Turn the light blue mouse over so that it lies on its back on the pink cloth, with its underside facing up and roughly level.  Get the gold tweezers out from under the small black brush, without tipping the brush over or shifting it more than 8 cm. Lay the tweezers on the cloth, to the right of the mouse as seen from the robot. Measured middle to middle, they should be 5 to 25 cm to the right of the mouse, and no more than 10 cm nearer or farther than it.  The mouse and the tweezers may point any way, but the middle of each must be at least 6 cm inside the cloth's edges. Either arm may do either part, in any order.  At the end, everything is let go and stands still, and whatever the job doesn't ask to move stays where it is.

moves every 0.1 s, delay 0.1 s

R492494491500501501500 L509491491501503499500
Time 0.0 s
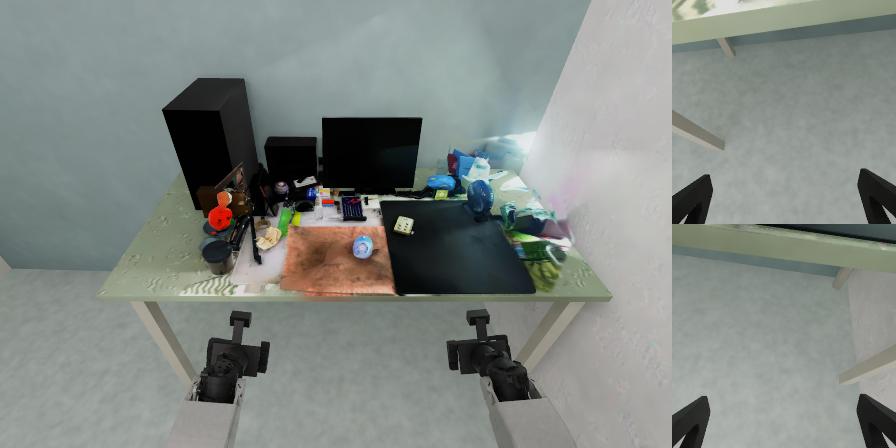C540 R582689362506564576599487502090e576655210 L443690361495565575599513496089e447654210 E500540

R484487482501502501500 L519481483502506498500
R486491484 L515485485501505498500
R484494482499501501500 L515488483500505498500
R483490479499501501500 L519484481501506498500
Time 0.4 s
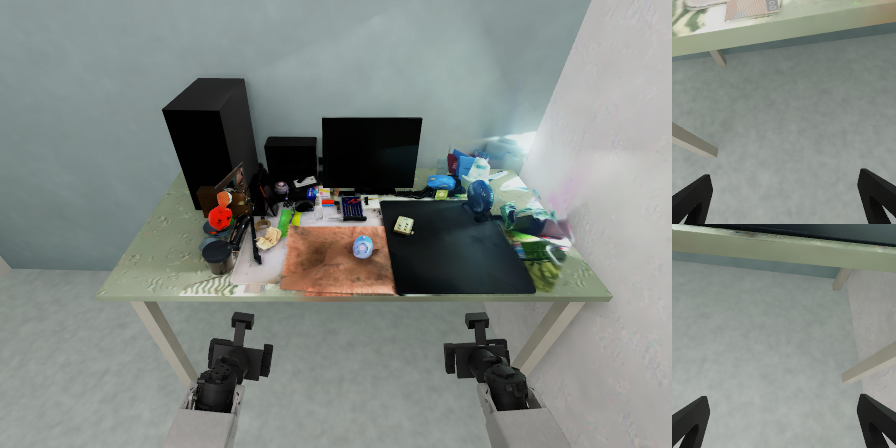C540 R577687356507564576599489500090e572655205 L447685356501564577599510490089e446654205 E500540

R481484478501502502500 L523476479503507498500
R481487476 L524479477502507497500
R478488474500502502500 L523479476502507497500
R479487475 L522479477502507498500
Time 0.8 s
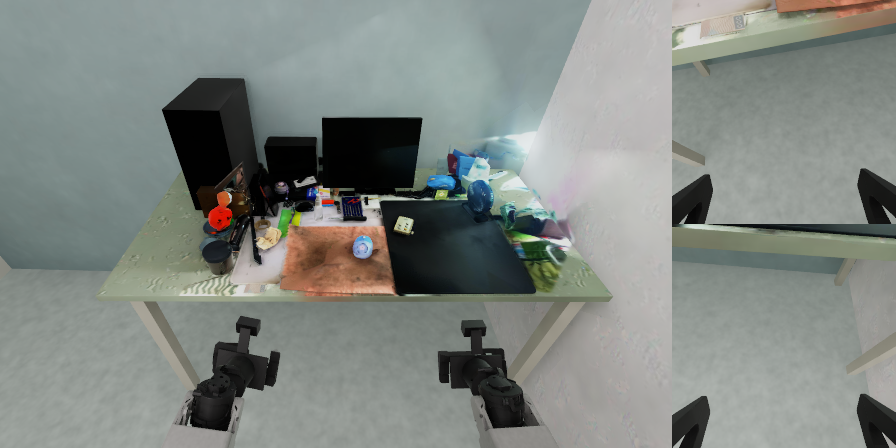C540 R569680347508563577600492497090e566654197 L457674347512560579598507479089e442653197 E500540

R480486476501502502500e489496476 L523478477502507498500
R480486476501502502500 L523478477502507497500
R482486476500502501500 L522478477502507497500
R482486475500503501500 L522479477501507498500
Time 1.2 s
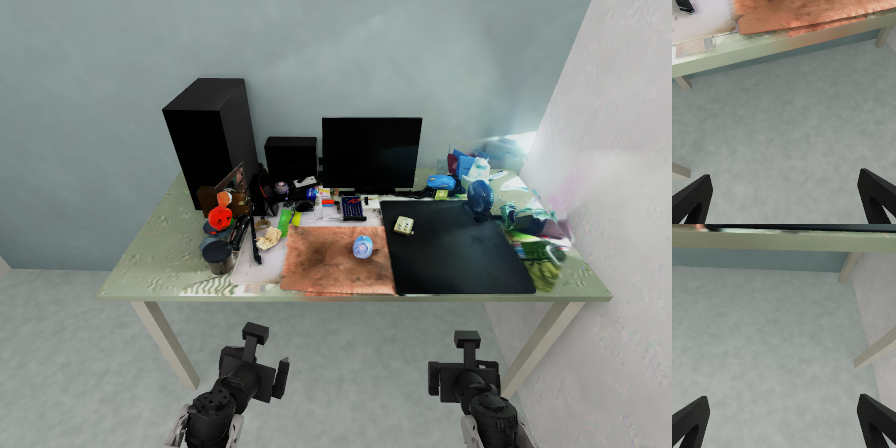C540 R563675339509563577600494494090e561652189 L464667340521558579596505471089e440651190 E500540

R478485476500502502500e493494477 L523478477501507498500
R480486476500502502500e498494478 L523477478502507497500
R482486476500501501500 L522478477502507497500
R486486476501503501500 L522479477502507497500
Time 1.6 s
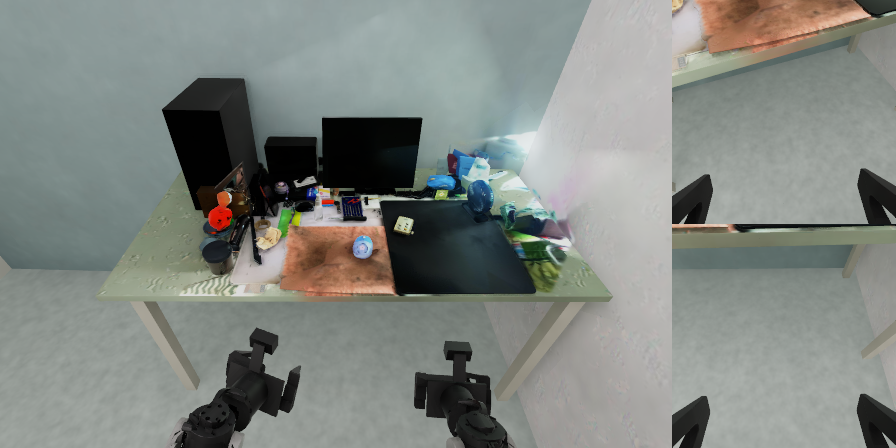C540 R555670330509562578600497491090e557650181 L472658332530555578593503463089e436649185 E500540

R484488477 L521479479502507498500e487493487
R486492485e506496488 L514486486501505499500e489495493
R492492488500501501500e513498492 L511488488501504499500
R499493495e518501497 L506493493e498498495
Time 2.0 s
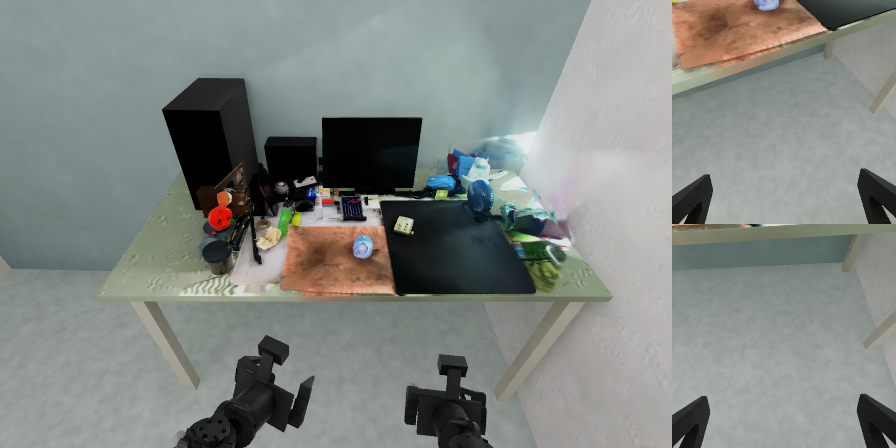C540 R549667323509563577599500488090e556648174 L479652325537553576589502455089e433647181 E500540

R498492494 L508493492501502499500
R495495496e512500498 L506494495e500499497
R495494494 L509492493501502499500
R499495496e515501499 L506495495e499499497
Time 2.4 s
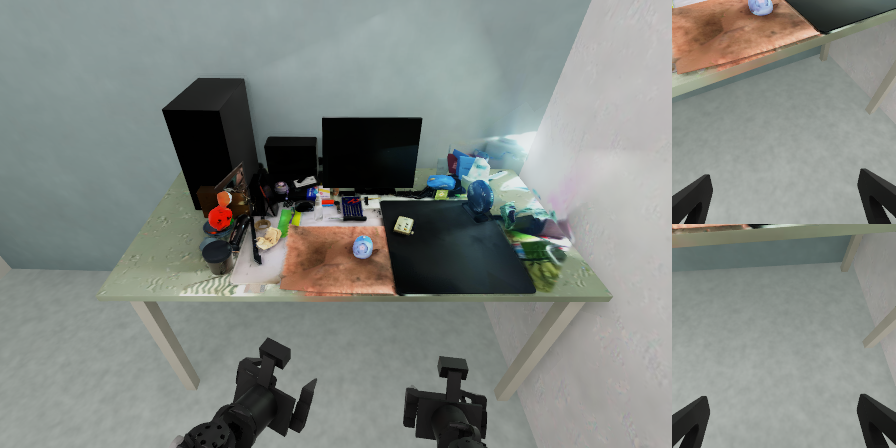C540 R547665321509563577599500488090e560648174 L480650324539552576589501454089e432647180 E500540

R498494495501501499500 L507494494500502499500
R498496497e516501500 L505496495e499499498
R498495496e513500500 L506495494
R497495496 L506495494500502499500
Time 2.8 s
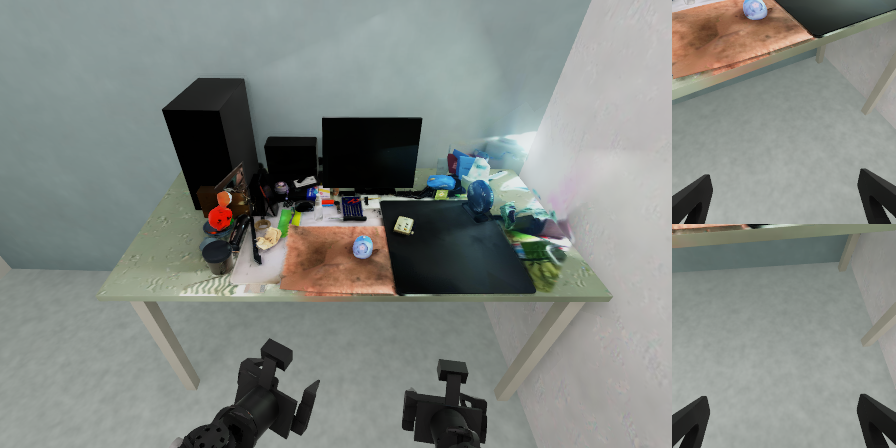C540 R546665319509563577599500488090e564648173 L482649323540551576588501453089e431646179 E500540

R499495498e511500501 L505495495e499499498
R498495498501501500500 L504495496
R498496499e515501503 L504496497e500499498
R499494498 L505496496
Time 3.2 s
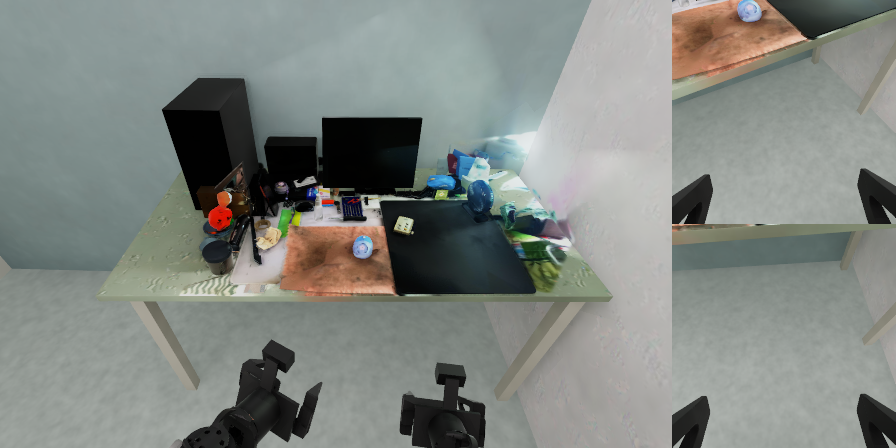C540 R546664318511563577599500485090e568648173 L483647322542551575587501451089e431646179 E500540

R498494499e515501503 L504497496e499499498
R499494498 L504496495501501499500
R498495500e512501503 L503497497e498499498
R498495499 L504497496
